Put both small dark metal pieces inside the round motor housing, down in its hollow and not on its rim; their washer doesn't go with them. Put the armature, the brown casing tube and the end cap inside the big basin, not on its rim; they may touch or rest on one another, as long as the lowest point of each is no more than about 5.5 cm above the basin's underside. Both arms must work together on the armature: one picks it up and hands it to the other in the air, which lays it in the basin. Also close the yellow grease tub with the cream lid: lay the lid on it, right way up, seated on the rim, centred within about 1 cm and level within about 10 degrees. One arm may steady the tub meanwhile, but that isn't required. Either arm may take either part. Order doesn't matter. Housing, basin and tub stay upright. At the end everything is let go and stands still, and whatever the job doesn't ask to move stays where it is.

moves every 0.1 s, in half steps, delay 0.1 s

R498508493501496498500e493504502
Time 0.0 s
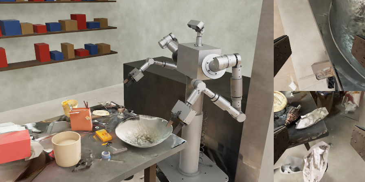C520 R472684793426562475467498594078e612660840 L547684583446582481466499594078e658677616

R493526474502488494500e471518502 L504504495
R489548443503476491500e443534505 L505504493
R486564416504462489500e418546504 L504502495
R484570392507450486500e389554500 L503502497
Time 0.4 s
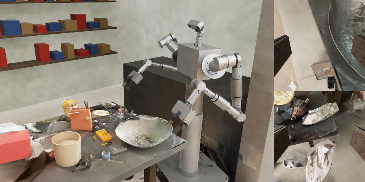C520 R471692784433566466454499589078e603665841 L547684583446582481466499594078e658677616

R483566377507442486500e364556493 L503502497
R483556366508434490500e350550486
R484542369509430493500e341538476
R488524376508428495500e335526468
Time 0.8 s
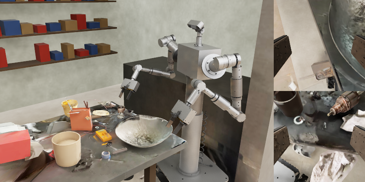C520 R469707755466576444416501554078e572675838 L547684583446582481466499594078e658677616

R485504390507430498500e338510460
R482488408508434501500e349498458
R482476425506442502500e366486458
R484472445503454503500e392482463
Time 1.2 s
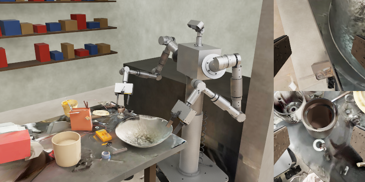C520 R467706734496579438400501508078e543676831 L547684583446582481466499594078e658677616

R485470460502466505500e422482469
R489484479501480503500e452488480
R492492493500494500500e480494491
R494498498
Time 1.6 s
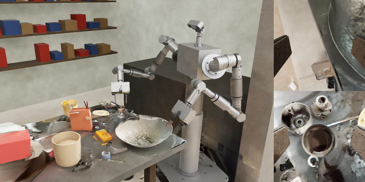C520 R466702729506579439400500491078e530674826 L547684583446582481466499594078e658677616

R496500501
R496500501
R496500501
R496500501
hold
R499512497
R502524494
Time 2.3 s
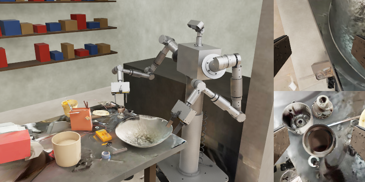C520 R466704729506579440400501491078e530674826 L547684583446582481466499594078e658677616

R504518495
R503518497
R501524496
R501516496
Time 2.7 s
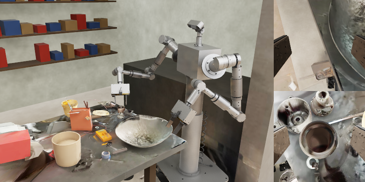C520 R466708729506580440400500491078e531674826 L547684583446582481466499594078e658677616

R501516498
R501524498
R500528500
R500528500
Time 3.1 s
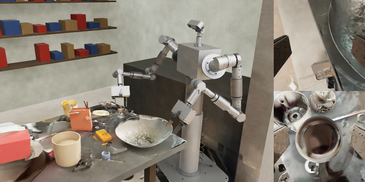C520 R466712728506579440400500491078e533675826 L547684583446582481466499594078e658677616

R500520500
R500512500
R500508500
R500504500
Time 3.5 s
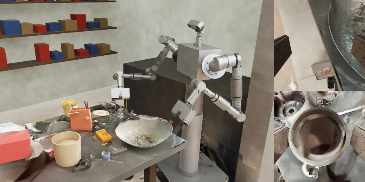C520 R466716728506579440400500491078e534675826 L547684583446582481466499594078e658677616

R500502500502500501463
R500502500502500501463
R500500500500500500480
R500500500499500502485
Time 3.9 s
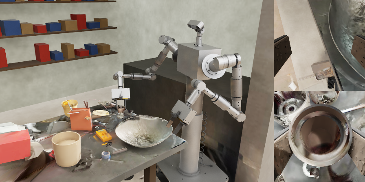C520 R467716728506580440400500491057e534675826 L547684583446582481466499594078e658677616

R500500500499500502484
R498500499500500500484
R498488499
R500476500
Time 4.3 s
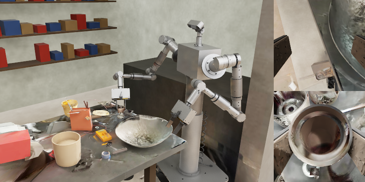C520 R466716729505580440400500491057e534675826 L547684583446582481466499594078e658677616

R500472500
R500472500
R498472499
R498472499
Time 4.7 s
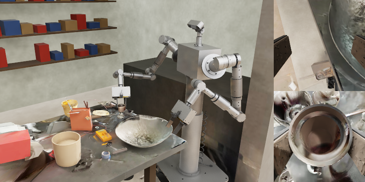C520 R468711728506580441400500490057e533675825 L547684583446582481466499594078e658677616

R500472500
R500472500
R500474500
R498484499
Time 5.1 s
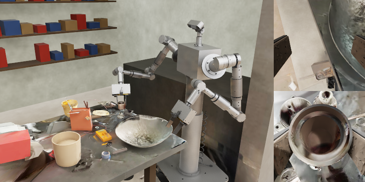C520 R468705728506580441400500490057e531674825 L547684583446582481466499594078e658677616

R498496499
hold
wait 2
R502498484e498500489
R507492441501506496490e492502459
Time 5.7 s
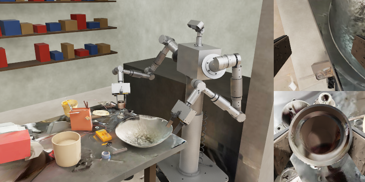C520 R467705728506581441400500490057e530674823 L547684583446582481466499594078e658677616

R517482385502512494490e485502420
R532468337501514496490e483498389
R548452311501516498490e485490371
R561436303499516502490e491480362
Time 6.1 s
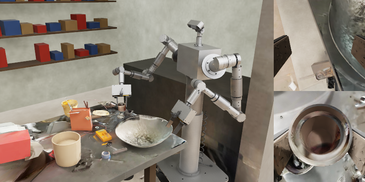C520 R472699698501582442400504504057e527673804 L547684583446582481466499594078e658677616

R569430317499516504490e498474372
R572428337498514506490e504470384
R563438380497510508490e508474414
R544458427498504506490e507482447
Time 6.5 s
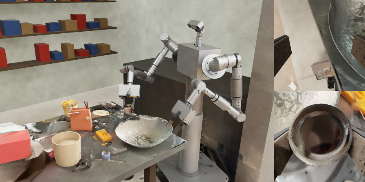C520 R487685664492581442401501514057e526669782 L547684583446582481466499594078e658677616

R517482470e503492480
R502496494
hold
hold
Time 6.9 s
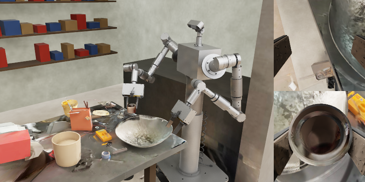C520 R489683660491581442401500514057e527667776 L547684583446582481466499594078e658677616

hold
R502510484498502499490e502498494
R510538444499506497490e506492477
R523570402499510497490e512484455
R538592384501510498490e517478442
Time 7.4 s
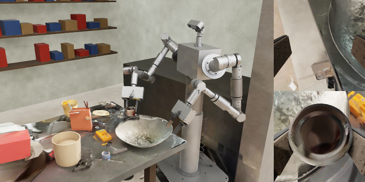C520 R489689653490580441402501519057e528666774 L547684583446582481466499594078e658677616

R544598391502510501490e519476441
R540584413501508504490e518478451
R528552446e514486469
R511522481e505494487
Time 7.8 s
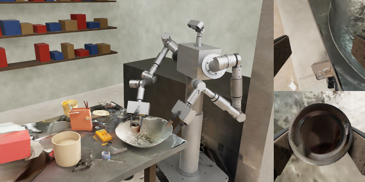C520 R498709631485581443403500525057e531661764 L547684583446582481466499594078e658677616

R503502497
hold
hold
hold
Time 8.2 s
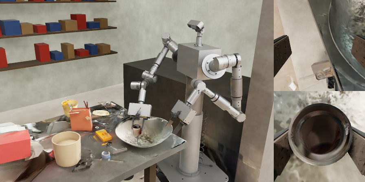C520 R498709631485580442403500525057e532661762 L547684583446582481466499594078e658677616

R501510498
R503520499
R504524501
R502524501
R500520500
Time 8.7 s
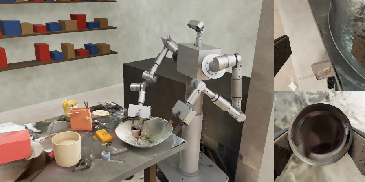C520 R497713631485580442403500526057e533661763 L547684583446582481466499594078e658677616

R500512500
R501506498
R500506500
R502504501500500500522
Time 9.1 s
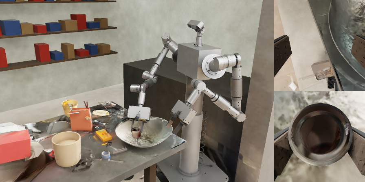C520 R497714631485580442403500526057e533662763 L547684583446582481466499594078e658677616

R502502501500500500522
R500500500500500500510
hold
hold
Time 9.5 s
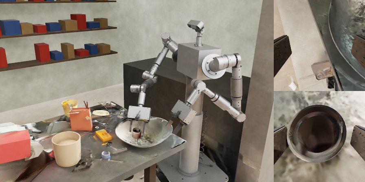C520 R497714631485580442403500526079e533662763 L547684583446582481466499594078e658677616

hold
R500488500
R500476500
R500472500
R498482499
R498482499
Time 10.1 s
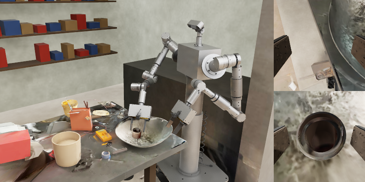C520 R499710630485580441403500525079e533661762 L547684583446582481466499594078e658677616

R499476502
R498470499
R498482499
R498482499500500500478
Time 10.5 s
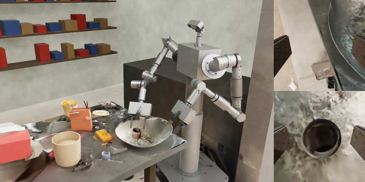C520 R499705630485579441403500525079e532661762 L547684583446582481466499594078e658677616

R500476500500500500478
R499474502500500500492
R500482500
R498482499
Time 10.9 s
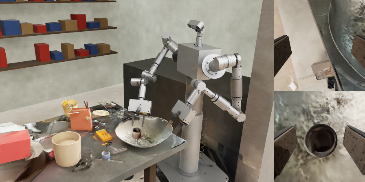C520 R499701630485580441403500524058e531660761 L547684583446582481466499594078e658677616

R498474499
R498470499
R500482500
R500482500
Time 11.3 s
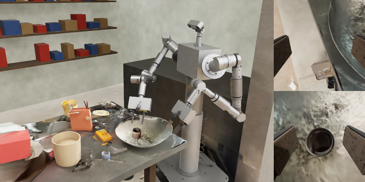C520 R498696630485580441403500524058e530659761 L547684583446582481466499594078e658677616

R500476500
R498470499
R500482500
R500484500e507498492
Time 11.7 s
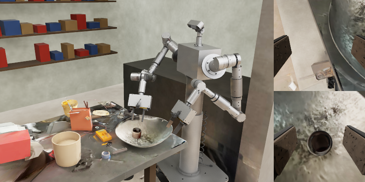C520 R498691630485580441403500524058e529658760 L547684583446582481466499594078e658677616

R500476500e508496490
R500470500
R500482500
R500494500
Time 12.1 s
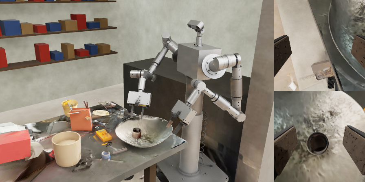C520 R497687631484580442403500525058e529657759 L547684583446582481466499594078e658677616

hold
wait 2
R489504513500502500500e497506508
R456516550499508496500e493524536
R422530602498516493500e493546572
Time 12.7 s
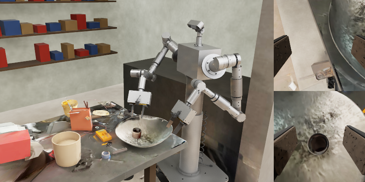C520 R495687634485579441404502527058e529660764 L547684583446582481466499594078e658677616

R393550653500522494500e497562607
R391562692502524494500e507568632
R403566720505526498500e520564648
R428562727509524499500e532554650
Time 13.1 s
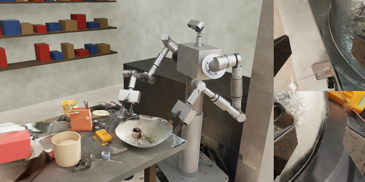C520 R473698672477580445410504543058e531671786 L547684583446582481466499594078e658677616

R455552709511518500500e538538635
R476538666510514502500e537524609
R491524601508508503500e525512566
R498512542e511504528
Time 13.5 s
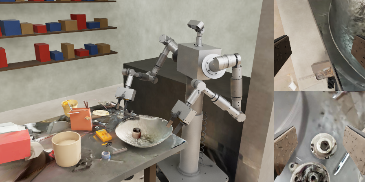C520 R466707707471584454415500553058e537677808 L547684583446582481466499594078e658677616

R499500508
hold
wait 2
R500510494
R498520487
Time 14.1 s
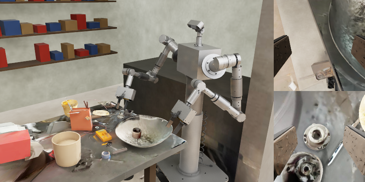C520 R466707707471584454415500553058e537678810 L547684583446582481466499594078e658677616

R500516489
R502516490
R500522487
R501516492
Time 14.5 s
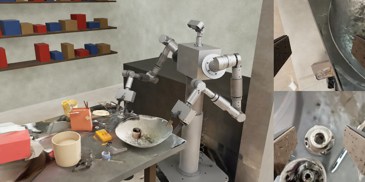C520 R466711705472584454415500553058e538678810 L547684583446582481466499594078e658677616

R499516497
R499524497
R501520498
R502512501
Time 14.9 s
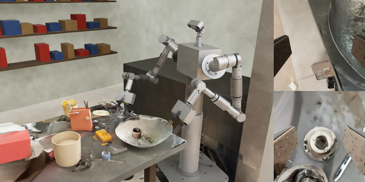C520 R466715704471584454415500553058e539678809 L547684583446582481466499594078e658677616

R500508500
R500506500
R500502500500500500460
R500500500500500500460
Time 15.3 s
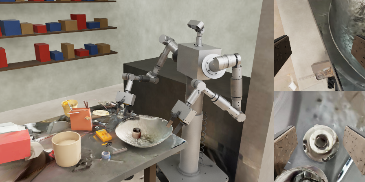C520 R466715704471584454415500553040e539678810 L547684583446582481466499594078e658677616

R502500501500500500472
R502500501500500500482
R500502500500500500482
R500500500500500500482
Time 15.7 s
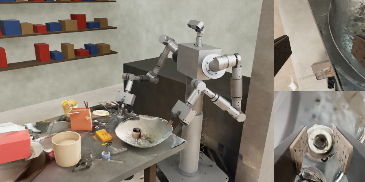C520 R465715704471584454415499553030e539678810 L547684583446582481466499594078e658677616

R500488500
R501476498
R498474499
R497474501
R500472500
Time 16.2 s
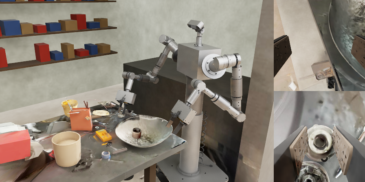C520 R467711704471584454415499552030e538678809 L547684583446582481466499594078e658677616

R500474500
R498472499
R497470501
R497472501
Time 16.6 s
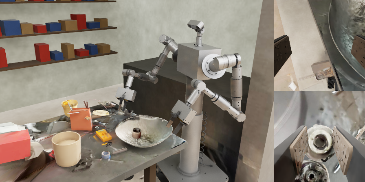C520 R467705703472584454414500552030e536677808 L547684583446582481466499594078e658677616

R498486499
R498496499
hold
hold
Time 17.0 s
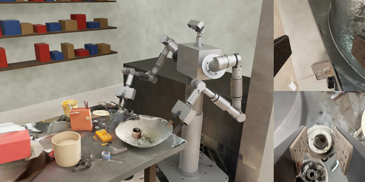C520 R467704703471584454414499552030e535677804 L547684583446582481466499594078e658677616

R514488473498498499490e494498481
R551460412499496497490e483488436
R592424353499492497490e473476388
R623404332500486500490e475464370
R622408357501488503490e484460381
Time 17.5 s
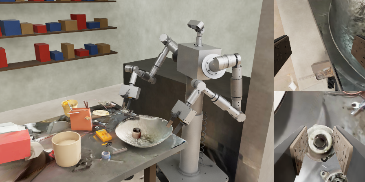C520 R483690678475584452412502548030e531673791 L547684583446582481466499594078e658677616

R589434407501492504490e493470421
R536472464e498488470
R508498495
hold
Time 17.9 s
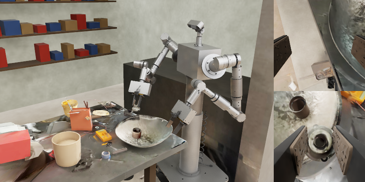C520 R496682666476584451410500544030e530668777 L547684583446582481466499594078e658677616

hold
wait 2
R509510482e502498494
R535536440499496497490e509494476
R564568400499492497490e518488457
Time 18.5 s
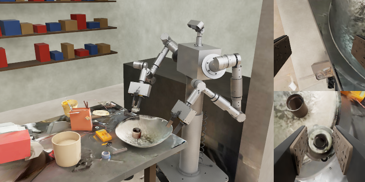C520 R496686662476584452410500545030e531668775 L547684583446582481466499594078e658677616

R588588381501492498490e524484447
R591600391502492501490e526482448
R583584411499492504490e525484456
R553554449e516490474
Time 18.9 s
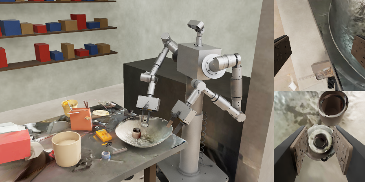C520 R515706639479584450408500539030e535665766 L547684583446582481466499594078e658677616

R522520480e507494488
R506504496
hold
hold
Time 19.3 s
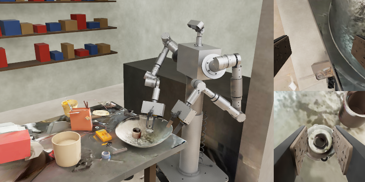C520 R519708637479584450408500538030e537664764 L547684583446582481466499594078e658677616

hold
R500510500
R500520500
R502524501
R502524501
R500518500
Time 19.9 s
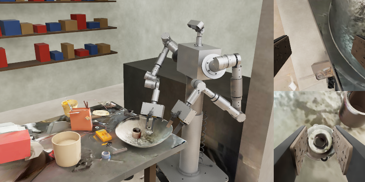C520 R518712636479584450408500539030e537665764 L547684583446582481466499594078e658677616

R500512500
R500508500
R500504500
R500502500502498501524
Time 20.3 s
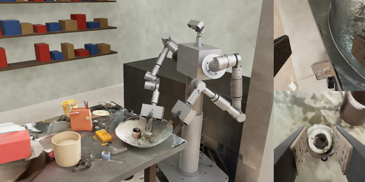C520 R518714636479584450408500539030e537665765 L547684583446582481466499594078e658677616

R500502500502498501524
R500500500500500500513
hold
hold
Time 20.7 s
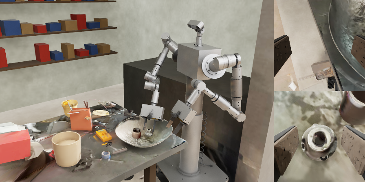C520 R518714637479584450408500539053e537665765 L547684583446582481466499594078e658677616

hold
R500488500
R500476500
R500474500
R500474500
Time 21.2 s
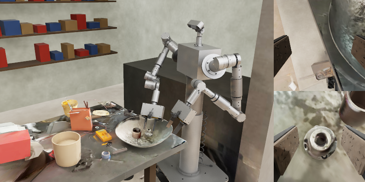C520 R518711636479584450408500538053e537664764 L547684583446582481466499594078e658677616

R500472500
R498472499
R498474499
R500472500
